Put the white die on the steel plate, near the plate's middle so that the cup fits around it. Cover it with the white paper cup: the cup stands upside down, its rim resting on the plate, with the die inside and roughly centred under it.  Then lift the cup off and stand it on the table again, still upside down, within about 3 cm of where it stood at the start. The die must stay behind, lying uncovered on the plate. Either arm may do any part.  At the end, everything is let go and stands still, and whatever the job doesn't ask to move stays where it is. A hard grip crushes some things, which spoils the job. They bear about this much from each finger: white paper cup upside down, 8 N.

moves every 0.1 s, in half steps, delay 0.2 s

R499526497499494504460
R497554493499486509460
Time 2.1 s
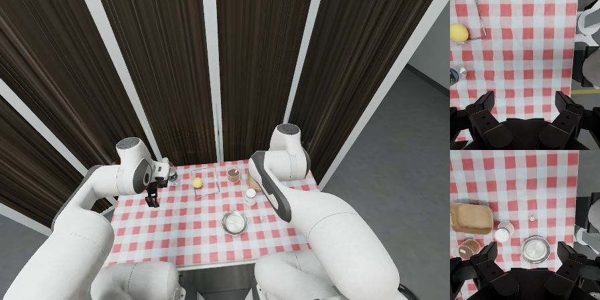C549 R546689366499600500505500400085e555606248 L423693355502600497505497400085e429606239

R496584492497482512460
R491604489497482515467
R486612488496482517476
R483612489496482517486
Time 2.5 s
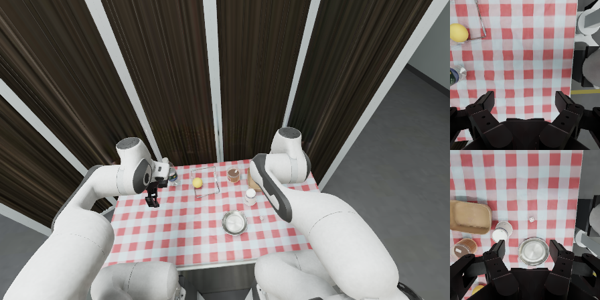C549 R547697366496600500511500401054e556605250 L423693355502600497505497400085e429606239

R483610489496482517495
R483608489497484515500
R483608489497484515500
R483610489497484515500
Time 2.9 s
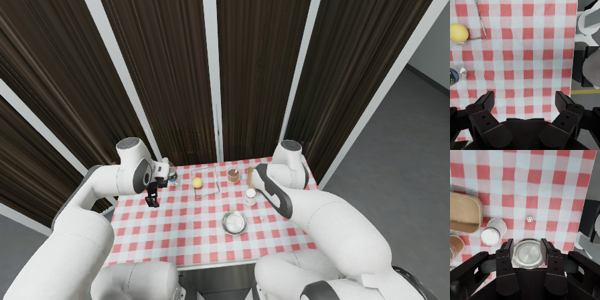C549 R546712364490600497519499402040e558603256 L423693355502600497505497400085e429606239

R483608489497484515500
R485610490497484515500
R487610491496484514500
R488606492497484512500
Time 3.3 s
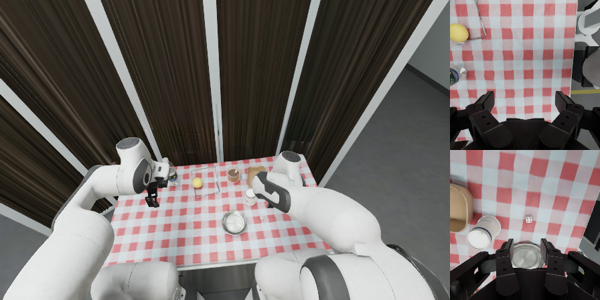C549 R545726362485599496526500403040e559600266 L423693355502600497505497400085e429606239

R492582494496488509500
R493572496497490508500
R494562498498490506500
R496556499498492506500
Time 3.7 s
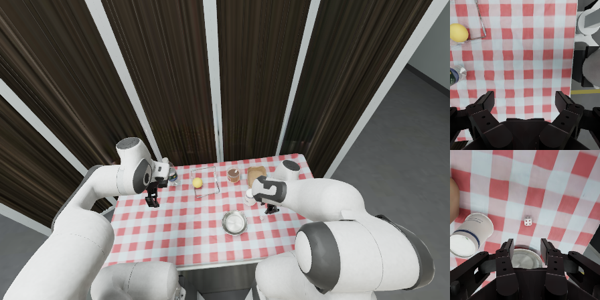C549 R544738361480598493532499405040e559598278 L423693355502600497505497400085e429606239

R496552499499492504500
R497546501499494504500
R499540502499494502500
R499534504
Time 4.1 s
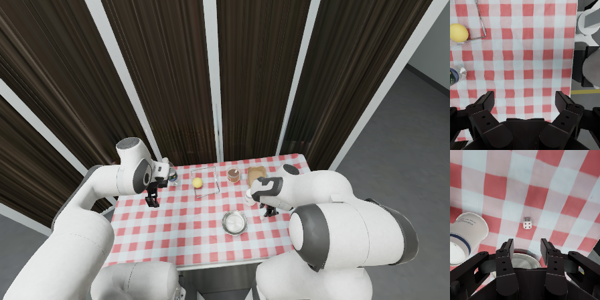C549 R543744360477597491535500406040e558598286 L423693355502600497505497400085e429606239

R499532504499496502500
R498530506
R501530506501496503500
R501524506
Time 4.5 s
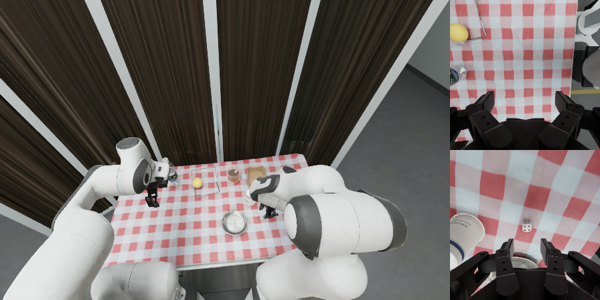C549 R543748360476597490536500407040e556598291 L423693355502600497505497400085e429606239

R502520504
R501514506
R501512506
R499510504
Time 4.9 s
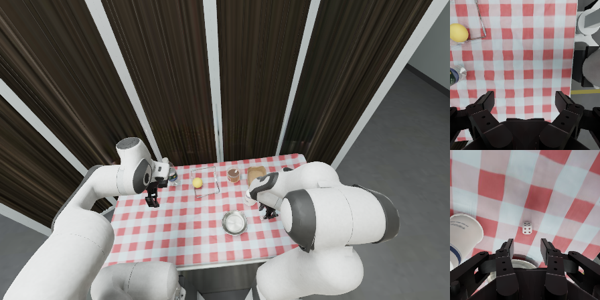C549 R543750360476596490537500407040e555598294 L423693355502600497505497400085e429606239

R499510504
R501508503
R502506501
R502504501
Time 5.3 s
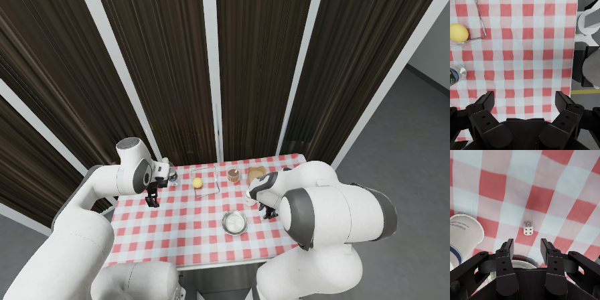C549 R543750360476597490538500407040e555599295 L423693355502600497505497400085e429606239

hold
hold
hold
hold
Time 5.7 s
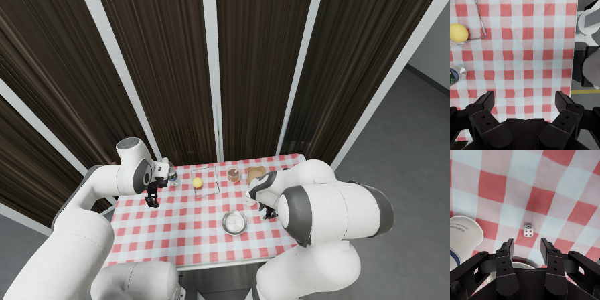C549 R543751361476597490538500408040e554599297 L423693355502600497505497400085e429606239

hold
R499514497
R499528497
R501538496
R503542495
R505538496
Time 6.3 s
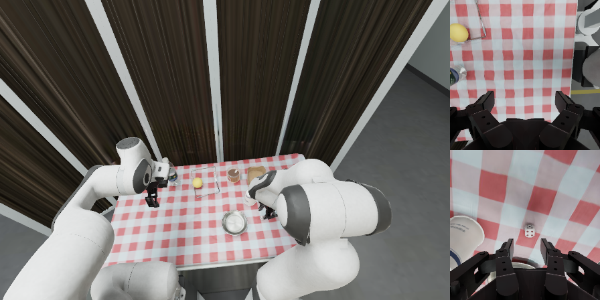C549 R543753361475596491537502407040e553599299 L423693355502600497505497400085e429606239

R506532499
R503528502
R501526503
R499524502
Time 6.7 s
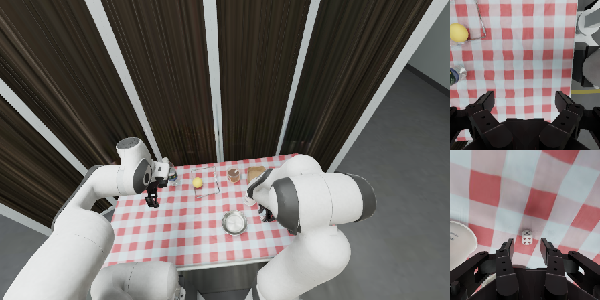C549 R544758360475596491537501407040e550601305 L423693355502600497505497400085e429606239

R497522501
R496516499
R494510501
R494506501
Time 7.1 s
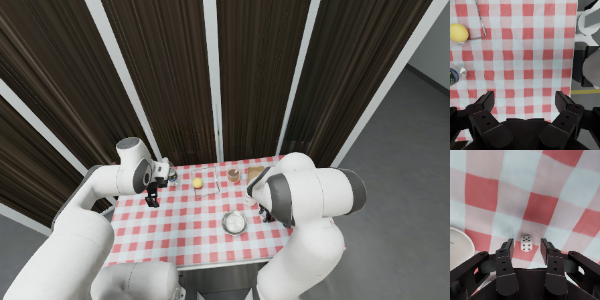C549 R544761360475596491537501407040e548602308 L423693355502600497505497400085e429606239

R493502503
R493502500
R493502500
R496502499
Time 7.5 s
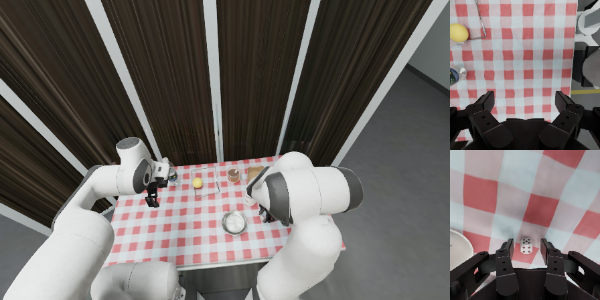C549 R544761360476597491538500407040e548602310 L423693355502600497505497400085e429606239

hold
hold
hold
hold
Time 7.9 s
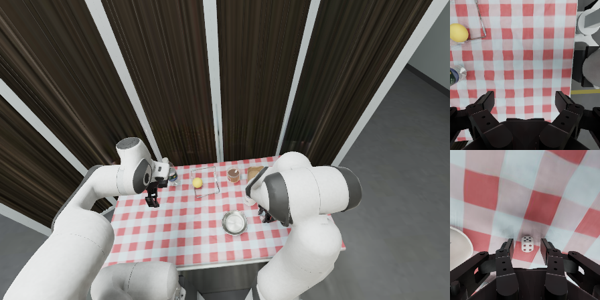C549 R543761360476597490539500408040e547602310 L423693355502600497505497400085e429606239

hold
hold
hold
hold
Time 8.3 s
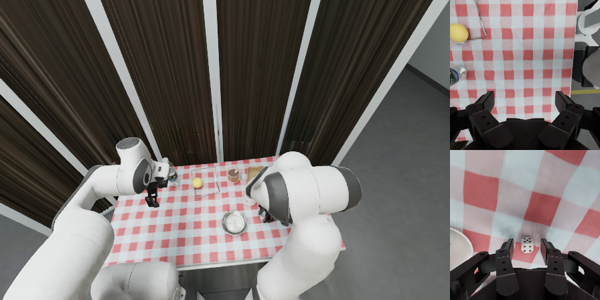C549 R544761360476597490538500408040e547602310 L423693355502600497505497400085e429606239

hold
hold
R498500499500500500460
R498500499500500500460
R498500499500500500463
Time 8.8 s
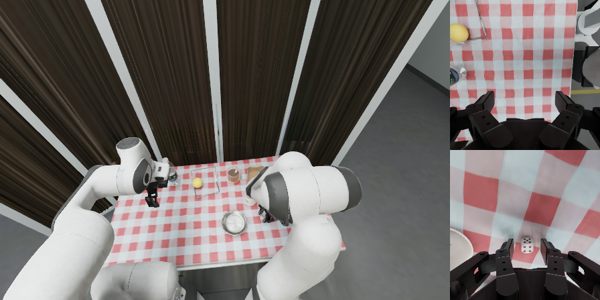C549 R544761360476597490538500407037e547602310 L423693355502600497505497400085e429606239

R498500499500500500473
R500500500500500500482
R498500499500500500484
R498500499500500500484
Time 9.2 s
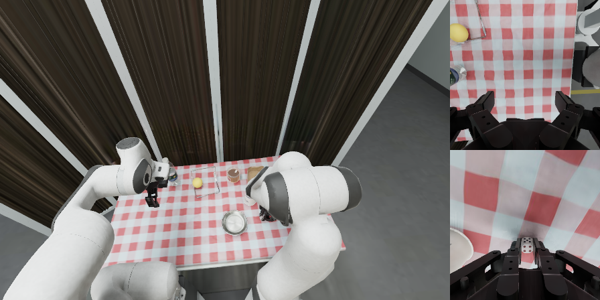C549 R544761360476597490538500408017e547602310 L423693355502600497505497400085e429606239

R498500499500500500484
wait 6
R496472499
R492444502
R465432505
R437428504501498503490
R421434500501496506490
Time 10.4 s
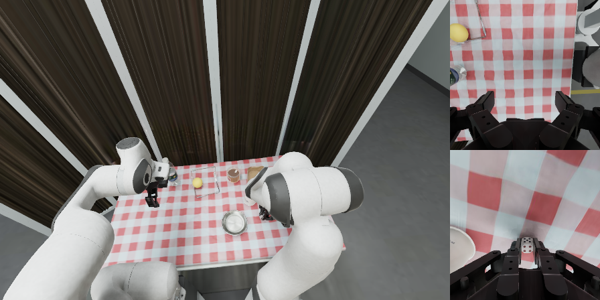C549 R543758362478597490538499408017e548601307 L423693355502600497505497400085e429606239

R406452490499494504490
R400470484498494503490
R399484478497494501490
R430492479
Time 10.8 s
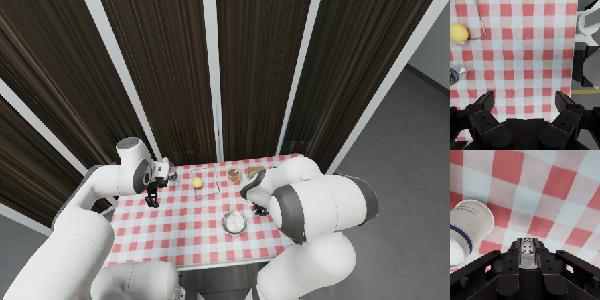C549 R530751364476597491539501408017e550599300 L423693355502600497505497400085e429606239

R430494475
R431496470499498502490
R427498468
R440500472
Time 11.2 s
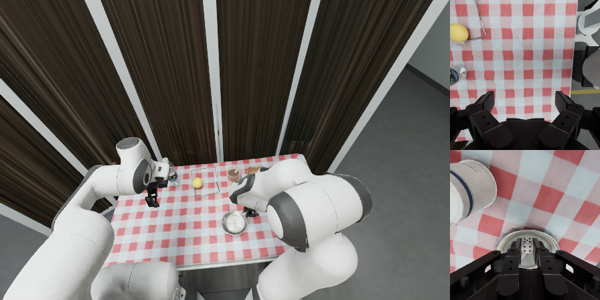C549 R519751360477597489542499409017e547599298 L423693355502600497505497400085e429606239

R456516475
R473528482
R486536486
R491538489
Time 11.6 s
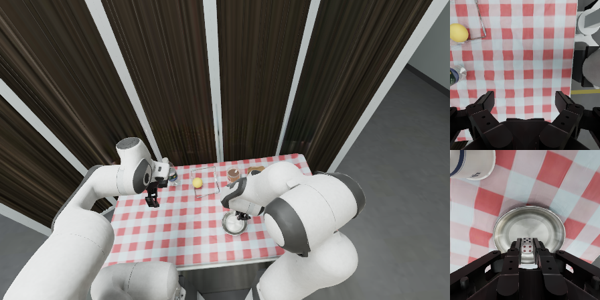C549 R509751356475596489541500409017e545599299 L423693355502600497505497400085e429606239

R493534493
R491530499501494498490
R491524503503494499490
R488522507503494499490
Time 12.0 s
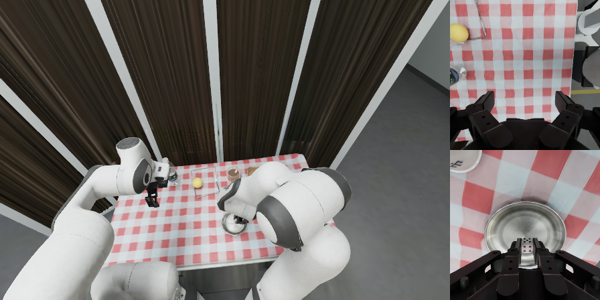C549 R508756353476596488541499409017e541601302 L423693355502600497505497400085e429606239

R488522507
R489520505
R493514507
R496510507
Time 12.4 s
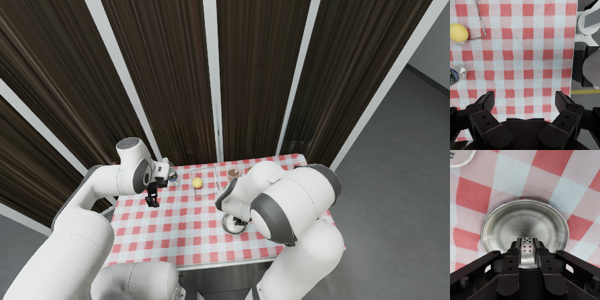C549 R507759353476596488541499409017e538602305 L423693355502600497505497400085e429606239

R496506509
R496502509
R497502508
R497502508
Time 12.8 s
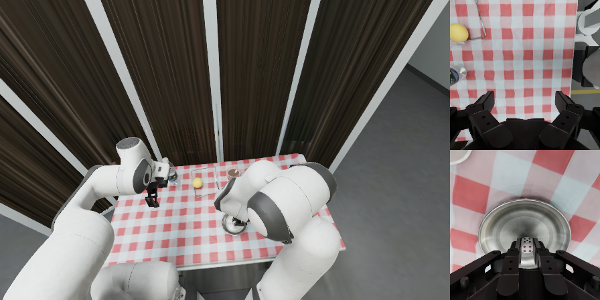C549 R507760353476596488542499409017e537602306 L423693355502600497505497400085e429606239

R498502506
R499502504
hold
hold
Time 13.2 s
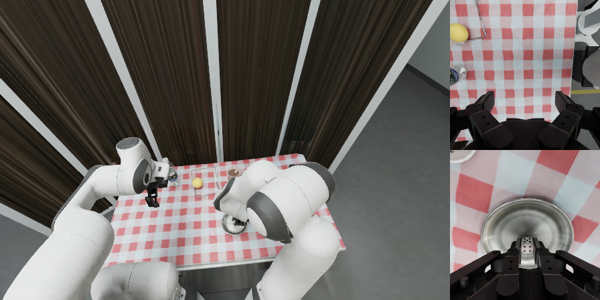C549 R506760354476597489543500410017e536602306 L423693355502600497505497400085e429606239

hold
hold
hold
hold
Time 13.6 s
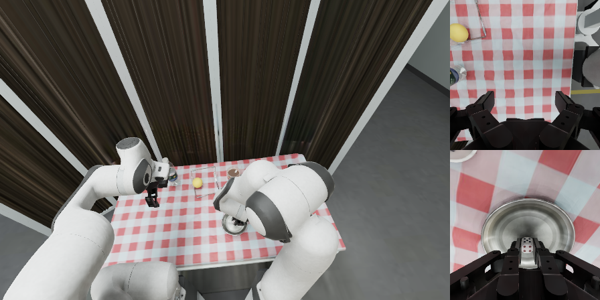C549 R506760354477597489543500410017e536603306 L423693355502600497505497400085e429606239

hold
hold
hold
R498498499500500500540
R498496499500500500540
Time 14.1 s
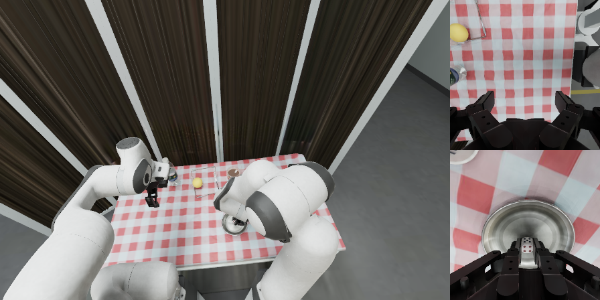C549 R506760354477597489543500410017e536603306 L423693355502600497505497400085e429606239

R498494499500500500540
R500492500500500500540
R500470500500500500540
R500446500500500500532
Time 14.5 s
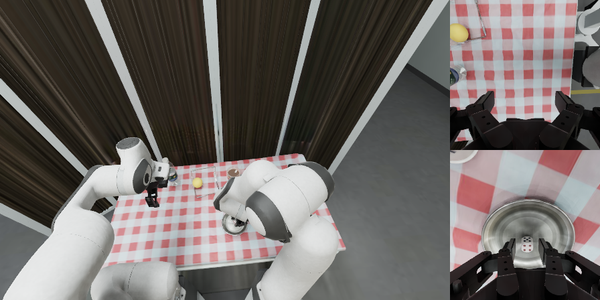C549 R506760354477597489543500410043e536602306 L423693355502600497505497400085e429606239

R502406501503496495523
R505372496504494491514
R524362514508492488505
R550366533509494487500
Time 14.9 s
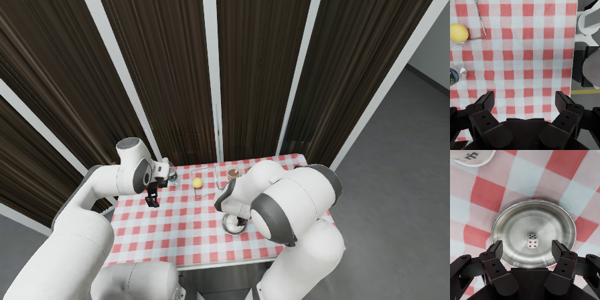C549 R505753357481598489547500412075e542601300 L423693355502600497505497400085e429606239

R569404551509494487500
R578442560507496486500
R574472562506496484500
R571492567502494482500
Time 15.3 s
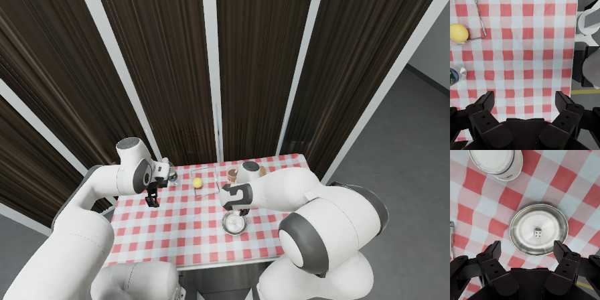C549 R511736365485599495551503414075e552598289 L423693355502600497505497400085e429606239

R569500570502492482500
R564506570501492481500
R554508553498494484500
R549508545498494484500
